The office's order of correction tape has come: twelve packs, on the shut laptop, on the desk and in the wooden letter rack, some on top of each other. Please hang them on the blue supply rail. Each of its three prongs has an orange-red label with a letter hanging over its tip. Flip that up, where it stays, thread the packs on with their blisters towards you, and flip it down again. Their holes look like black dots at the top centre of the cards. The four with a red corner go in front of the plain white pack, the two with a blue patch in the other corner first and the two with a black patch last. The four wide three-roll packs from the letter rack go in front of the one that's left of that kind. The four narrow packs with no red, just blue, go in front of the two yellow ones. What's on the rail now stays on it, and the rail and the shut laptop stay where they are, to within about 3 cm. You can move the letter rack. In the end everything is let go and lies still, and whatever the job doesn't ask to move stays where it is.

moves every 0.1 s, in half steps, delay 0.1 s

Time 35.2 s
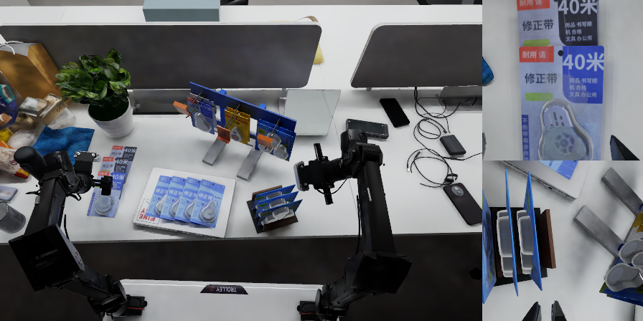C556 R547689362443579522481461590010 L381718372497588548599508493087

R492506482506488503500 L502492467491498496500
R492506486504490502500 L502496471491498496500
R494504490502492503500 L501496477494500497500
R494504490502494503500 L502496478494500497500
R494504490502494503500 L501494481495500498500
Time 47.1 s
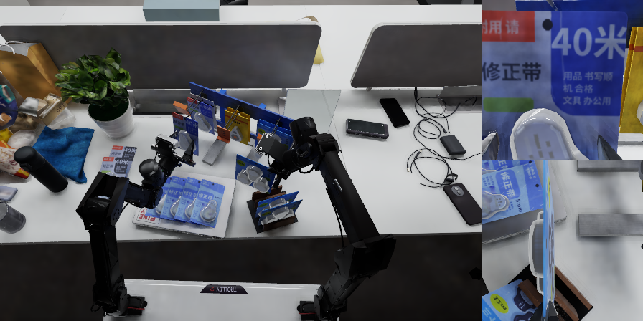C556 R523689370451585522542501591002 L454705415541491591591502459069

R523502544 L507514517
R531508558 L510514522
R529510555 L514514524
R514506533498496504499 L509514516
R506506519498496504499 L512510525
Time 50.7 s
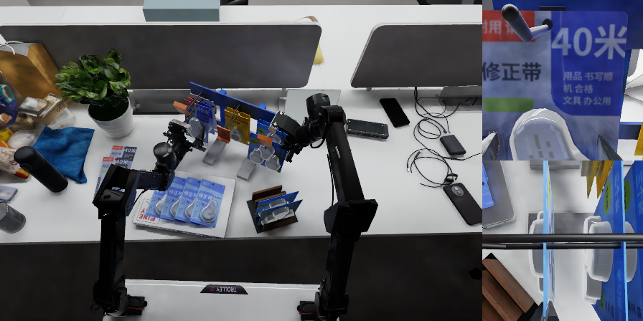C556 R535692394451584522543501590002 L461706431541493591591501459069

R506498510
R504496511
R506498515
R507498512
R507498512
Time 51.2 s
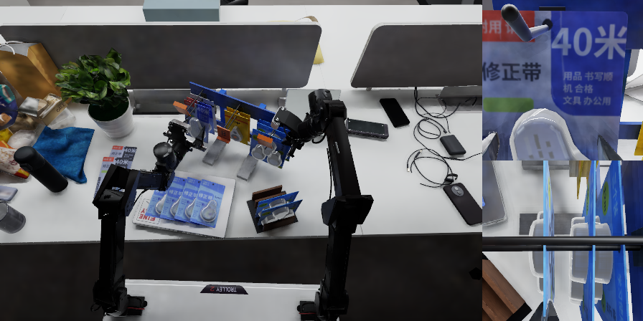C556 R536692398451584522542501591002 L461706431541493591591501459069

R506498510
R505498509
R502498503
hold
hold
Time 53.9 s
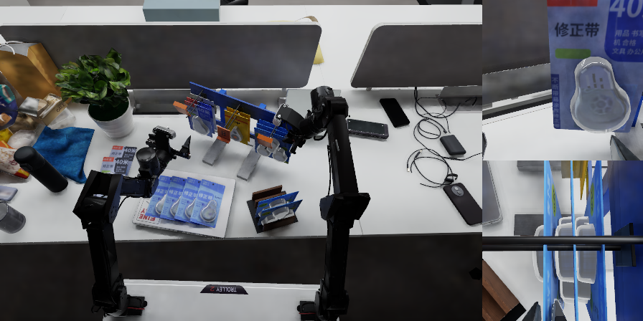C556 R537692400450584522542502591010 L445712424534509594594503465087

L434516510476488511500
L432518506475488512500
L438516505478488510500
R527492487 L439516498478490510500
R551484473502496499500 L440514492477490508500
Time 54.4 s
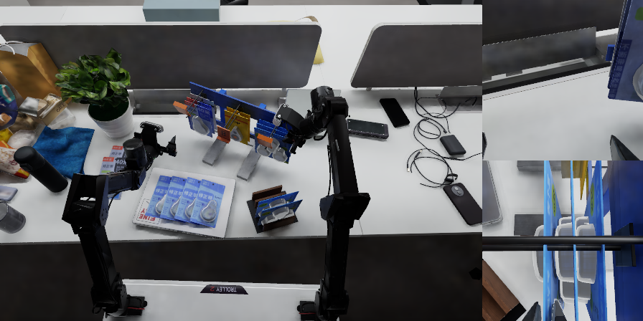C556 R538692400451584521542502591010 L429717426523530592596506474087

R568476461 L435510491477490508500
R541478470 L458506494485492506500
R513482463507484501500 L454508485481492506500
R497482451512474500500 L442508478476490507500
R499478454514474501500 L437504478476490507500
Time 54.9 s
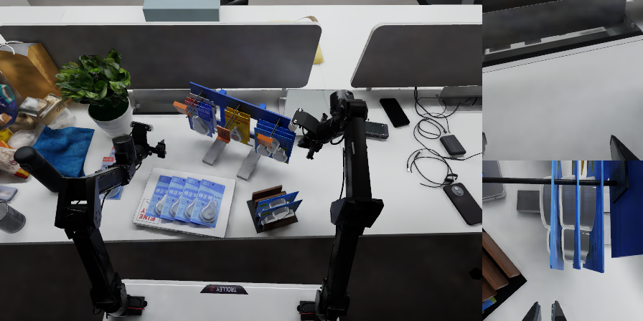C556 R549689393451585521538499592010 L418720423516545588597507479087

R501478453519472501500 L433506471476490507500
R503486448518470499500 L437508462472490507500
R499486450516472500500 L442504462475490505500
R496488449517474502500 L443500456474490503500
R498494444519472501500 L444502449471492502500
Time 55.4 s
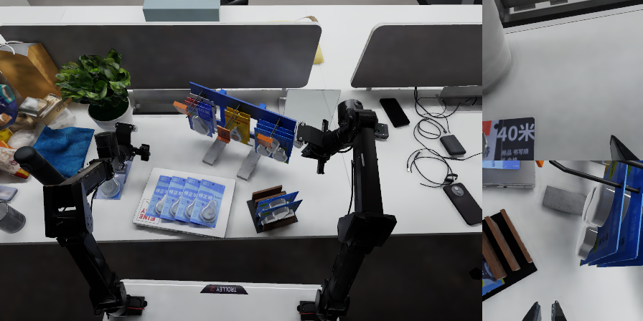C556 R550686381448583521518487597010 L403722417507561579599507485087

R497494446518474499500 L445500448471492502500
R495496447519474501500 L449498442473492501500
R496504445517474502500 L453496437473492501500
R495506443517474502500 L454494434472492500500
R493506444519474501500 L459492431472492500500
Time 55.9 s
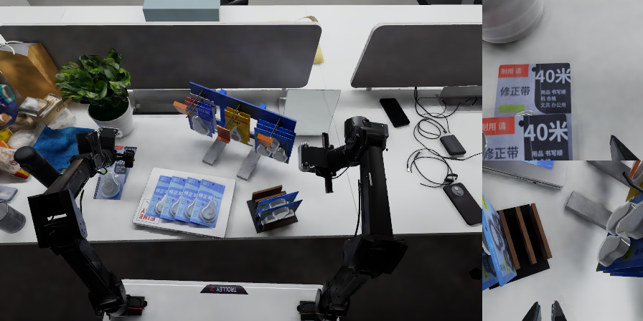C556 R550686368445581521500475597010 L391722405502577564599506491087

R491508443519474501500 L465490426471492498500
R493510447518476499500 L468490428473494497500
R494508465512482500500 L478492448481496499500
R493508472510486501500 L486492455484496500500
R493510472508486502500 L491490459486496499500
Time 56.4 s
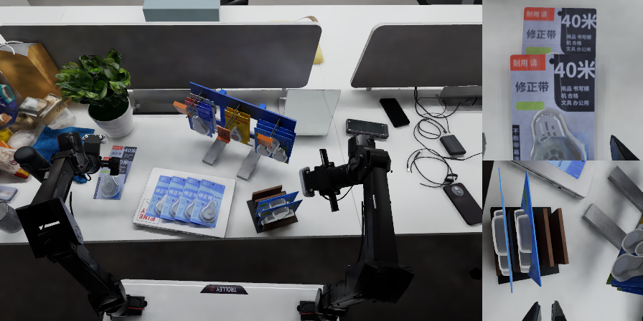C556 R550688357443579522483463591010 L383720391500587549600503495087

R492508470508488502500 L488486459487496498500
R492508474506490503500 L489490465489496497500
R494506481506492503500 L492492470490498499500
R494504485505492504500 L495492475492498498500
R494504485504494502500 L494492478493498499500
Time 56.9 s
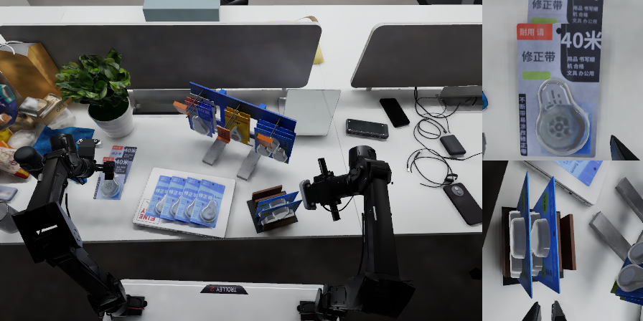C556 R549690352442578522477458588010 L381719384500591542600501497087

R494504485504494502500 L495492480495498498500
R494504485504494502500 L495492480495498498500
R495506487502494503500 L495492480495498498500
R495502491 L498494485
R494500494 L500494491
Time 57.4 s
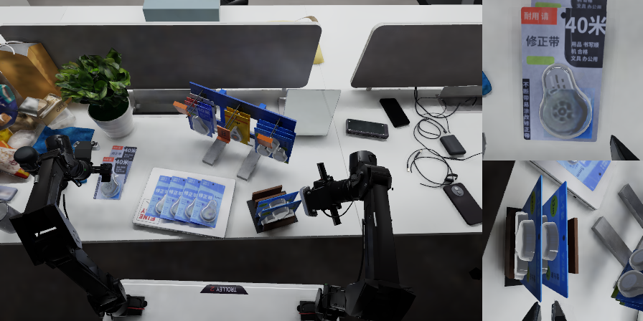C556 R549691349441578522473455585010 L380718381500592539600500498087

R495500496 L500496496
R495500496 L500496496
R495500496 L500496496
R494500494 L500496496
R495500496 L501496497
R496500498
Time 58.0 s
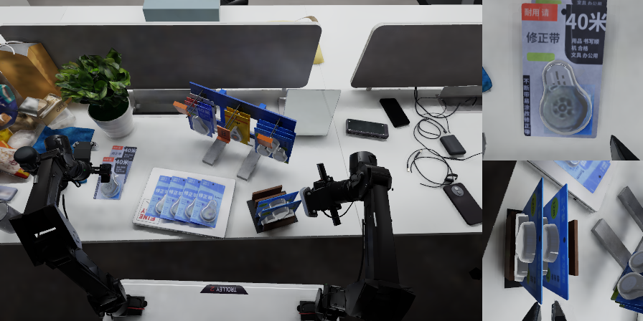C556 R549691349440577522473455585010 L380717380501592539600500498087

hold
hold
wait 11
R492514514491500496510 L503526514
R484526528480500493510 L510552529502502499500
R481536536475500489506 L511570540
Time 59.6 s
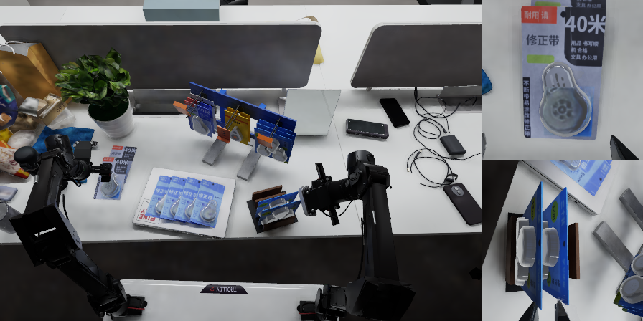C556 R547692350440578518473459587016 L380719382501592539600500498087

R492524526485502490500 L508550526
R492524523485502490500 L501540522502500499500
R492526526482502489500 L500542521
R492534526481500490500 L504550519
R495528519483500491500 L504542516501500497500
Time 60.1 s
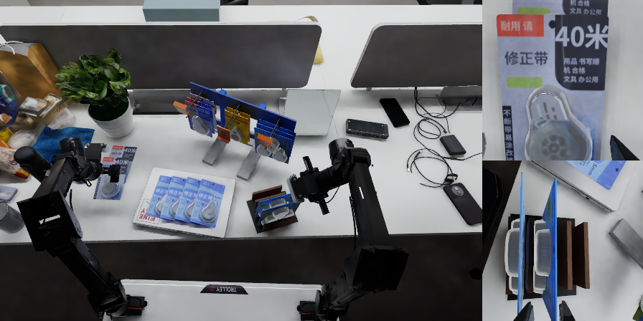C556 R543699356444583506471474592019 L382730387502592539600500496087

R499516510490500494500 L501524511
R500516504492500493500 L501522506
R505518504492500493500 L501524506
R503520505491500492500 L503526505
R505518504492500493500 L503524505
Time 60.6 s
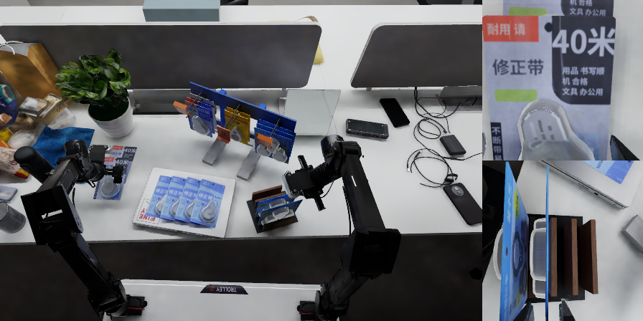C556 R542703358446584498471483594019 L382735389502592540600500496087

R504518502492500493500 L503522505
R504518502492500493500 L502524503
R504518502492500493500 L502522503
R504512500495500496500 L501518502
R504506500 L503512501
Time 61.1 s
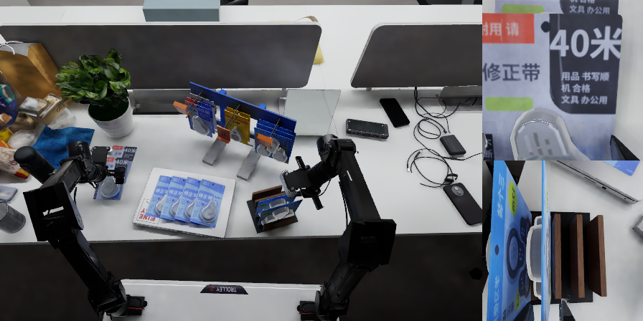C556 R542707359448585493471490595019 L382738391502592540600499496087

R504502500 L502508499
R504502500 L502508499
R504502500 L502508499
R504502500 L502508499
R504502500 L502508499
L502504499
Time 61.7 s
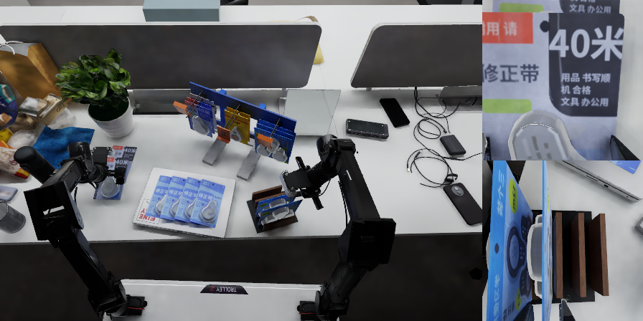C556 R542707359449586493471490595019 L382739391502592540600499496087

hold
hold
hold
R500500500500500500481 L502502499500500500460
R500500500500500500481 L502502499500500500460
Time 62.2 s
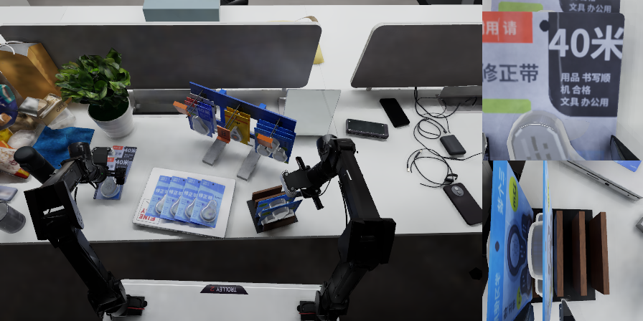C556 R542707359449586493470491595014 L382739391502592540600499496081

R500500500500500500492 L502500499500500500460
L501500497500500500460
L501502497500500500460
L501502497500500500460
hold
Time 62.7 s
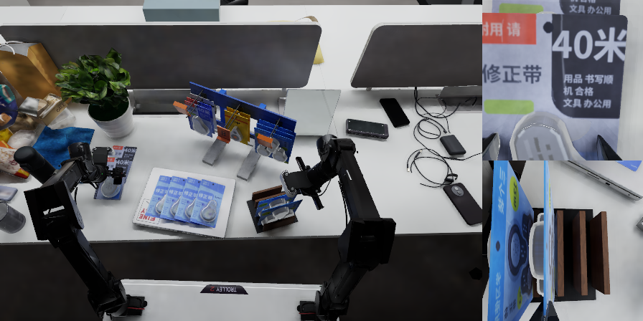C556 R542707359450586493470491595002 L382739391502591541600499496068

hold
L509472495503502498490
L518444492508502498490
L521426493512502500490
L536430512525502500490
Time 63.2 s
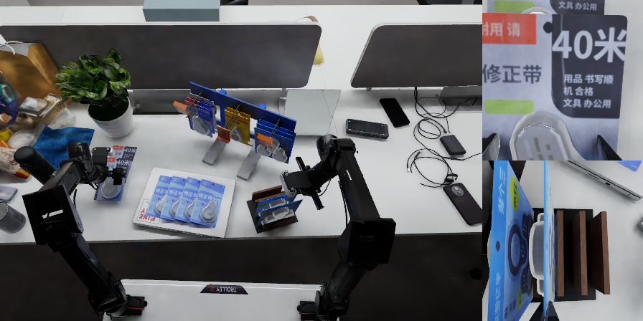C556 R542707359450586493470491595002 L385734389504591542600498495068

L552444519532504496490
L545458523529504495490
L546452524532506496490
L550448520536504495490
L547452517532504496490
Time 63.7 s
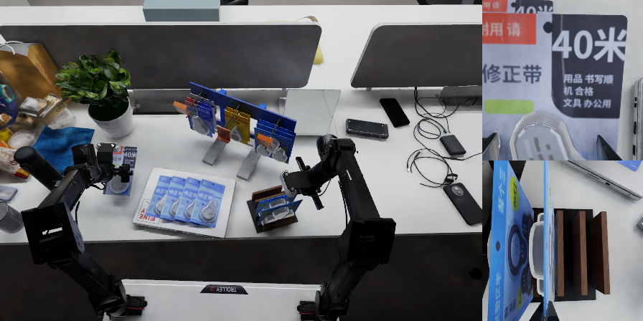C556 R542707359450586493470491595002 L396725390509581557600495491068

R490472494 L548450519534506495490
R482444489 L548448516535506494490
R480440486 L546450515533508493490
R485434481504500502499 L547448517535508494490
R487428477506500503499 L549450518535508494490
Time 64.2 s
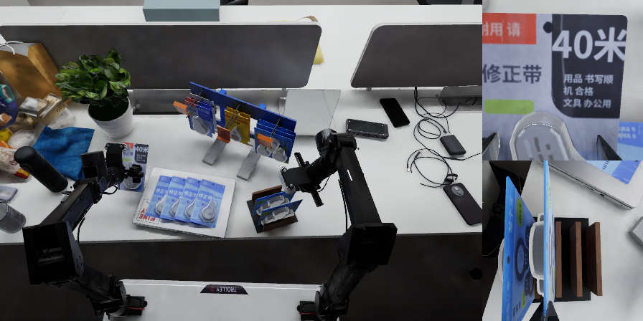C556 R540699358450586493470490595002 L409718390518567572598491484068

R488436479506502503499 L544454516534508495490
R472452500498514501499 L551448524538510494490
R456468520488528500499 L557446527543510494490
R449482531483536498499 L566444536549512493490
R454494533480540497499 L567442540551514492490
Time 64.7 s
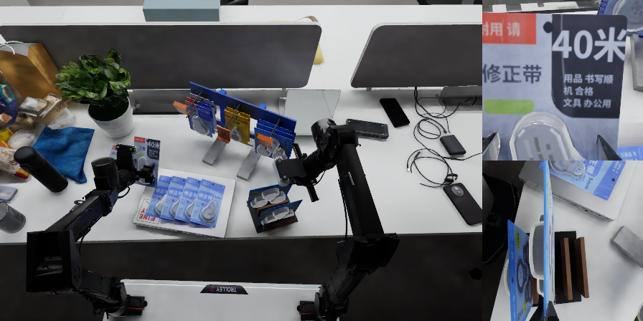C556 R534687358449586498479490597002 L422712392528548583596490474068

R464500530482542496499 L564450549550512495490
R468502525486542496499 L564456551550510495490
R479500516492530498499 L537462537536504495490
R484500516496530500499 L538466534538502494490
R487502517496536500499 L548470540543502494490
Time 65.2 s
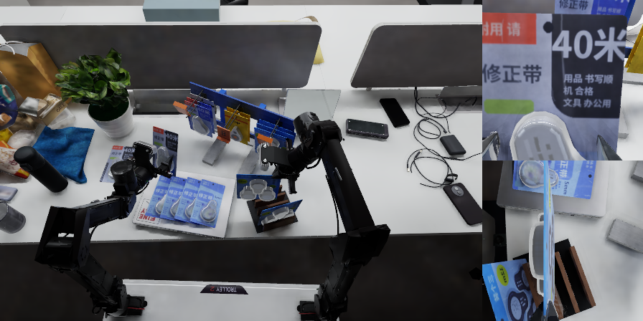C556 R526687363451587501505502600002 L437708400539522590592494462068

R489500513497526499499 L539476528535502496490
R491496512500526500499 L535466521535500494490
R493498511501528502499 L537464520539498492490
R491496512501528502499 L544474516535500492490
R495494515501522502499 L529472523527500494490
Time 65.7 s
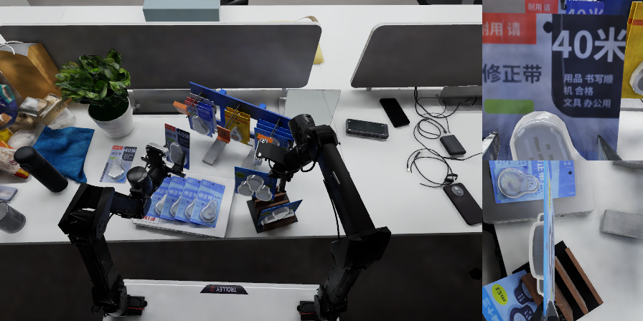C556 R523689365452587508526506596002 L448709404543502590590499457068

R497496515501518502499 L511470528519496496490
R499496514501514502499 L502476529512496498490
R501496513504512502499 L502482524510496497490
R500494512504510502499 L505484520508496498490
R500494512503508501499 L505484518508496498490
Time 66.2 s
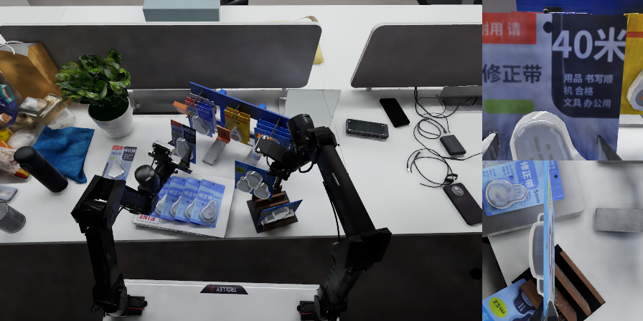C556 R523689367452587512537508593002 L452708409543494590590500457068

R500494512503508501499 L504482519508496498490
R501494513504508500499 L501486518506496499490
R500496512504506500499 L499486514506496499490
R500496509 L499486510506496499490
R498496505 L497486506506498499490
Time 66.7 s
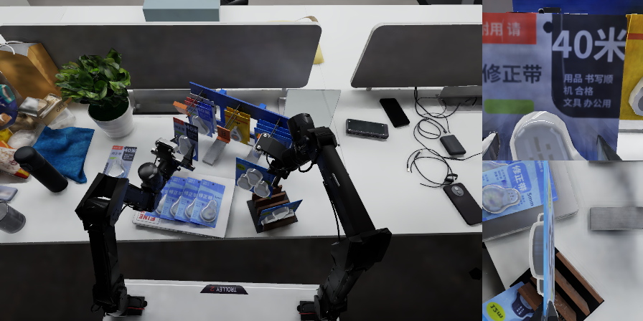C556 R523689368453587514542508591002 L453708411543494590590500457068

R498496505 L496484505506498499490
R500496504 L496484505506498499490
R500496504 L498484504506498499490
R500496504 L498486504506498499490
L497490502
L497494502
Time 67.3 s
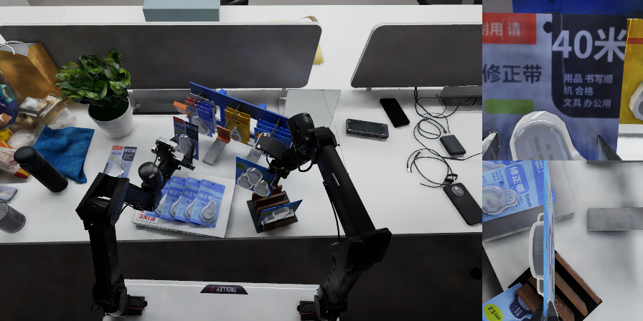C556 R523689369453587515542507591002 L454706412543492590590501457068

hold
hold
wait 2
L502500508
L503500514
L505502518
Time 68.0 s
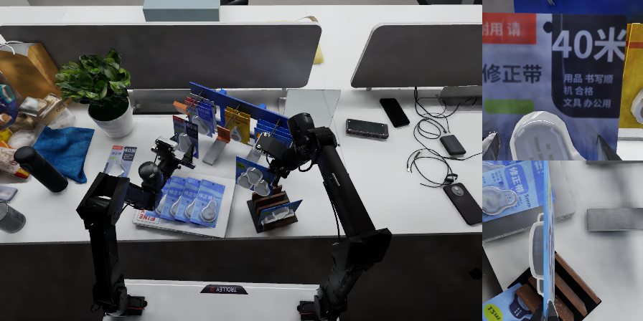C556 R523688369453587516542506591002 L454705413542490590591501458068

L507506517
R511502524 L509508516
R522502547 L509508516
R529508559 L511508519
R525512548 L509508520
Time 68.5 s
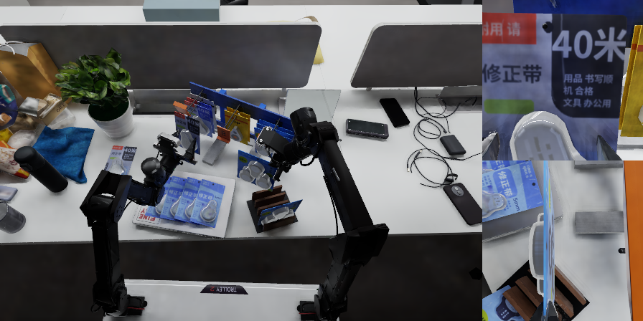C556 R526688377454587518543504590002 L455705418542489590591501458068

R516508532495498503499 L507508517
R510506522496496505499 L511506519
R508506518496496505499 L514504524
R506506515 L514504524
R502506508 L508506514
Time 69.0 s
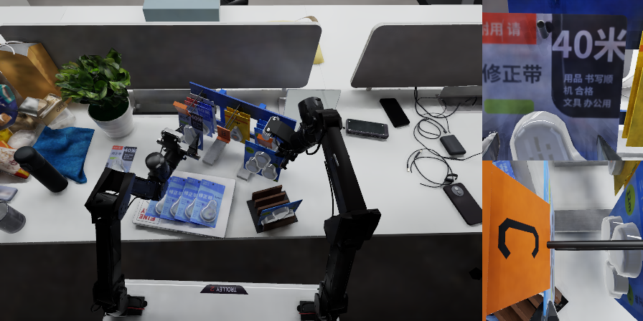C556 R530688384453587518543505590002 L457706422542490590591501458068

R500506504 L504506511
R501506506 L507504512
R501508506 L508504514
R501508506 L508504514
R502508508 L508504514
